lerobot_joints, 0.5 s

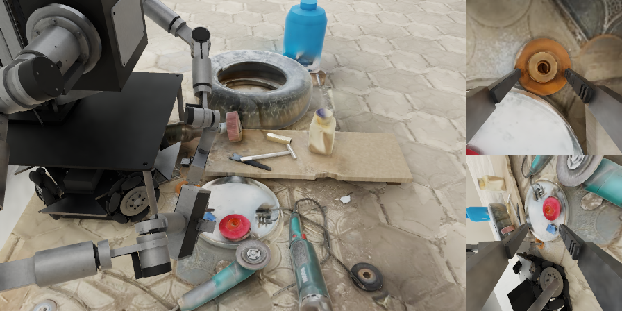R joints 112 -29 -126 -98 100 55 30, 310 -290 201, 25 67 -70, -24 -66 -71, 45. L joints 27 115 36 -49 -106 62 112, 205 6 29, -31 3 -95, 8 100 0, 64. Camera 418 -939 970, -5 76 -64, 100 7 0
{"right_j1.pos": 112.1, "right_j2.pos": -28.8, "right_j3.pos": -125.5, "right_j4.pos": -98.4, "right_j5.pos": 99.9, "right_j6.pos": 55.5, "right_j7.pos": 30.5, "right_grip.pos": 49, "left_j1.pos": 26.8, "left_j2.pos": 114.9, "left_j3.pos": 35.9, "left_j4.pos": -48.5, "left_j5.pos": -105.9, "left_j6.pos": 62.3, "left_j7.pos": 112.5, "left_grip.pos": 70}

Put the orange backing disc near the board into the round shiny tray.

{"right_j1.pos": 112.1, "right_j2.pos": -28.8, "right_j3.pos": -125.5, "right_j4.pos": -98.4, "right_j5.pos": 99.9, "right_j6.pos": 55.5, "right_j7.pos": 30.5, "right_grip.pos": 49, "left_j1.pos": 27.0, "left_j2.pos": 114.9, "left_j3.pos": 35.6, "left_j4.pos": -48.2, "left_j5.pos": -106.6, "left_j6.pos": 63.0, "left_j7.pos": 113.0, "left_grip.pos": 92}
